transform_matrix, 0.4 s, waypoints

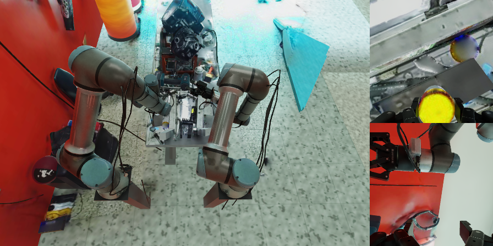R 616 -85 226, 25 90 36, -10 -35 93, 72. L 527 131 63, 0 0 -100, -91 42 0, 53. Camera -189 -34 1203, 47 -2 -88, -1 -100 2
right matrix: -0.963 -0.096 0.253 0.616 0.271 -0.350 0.897 -0.085 0.002 0.932 0.363 0.226; gripper: 0.072
left matrix: -0.417 -0.909 0.001 0.527 -0.909 0.417 -0.003 0.131 0.002 -0.002 -1.000 0.063; gripper: 0.053

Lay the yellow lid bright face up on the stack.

right matrix: -0.963 -0.096 0.251 0.616 0.269 -0.354 0.896 -0.085 0.003 0.930 0.366 0.226
left matrix: -0.420 -0.907 -0.006 0.527 -0.908 0.420 0.004 0.131 -0.001 0.007 -1.000 0.060; gripper: 0.072
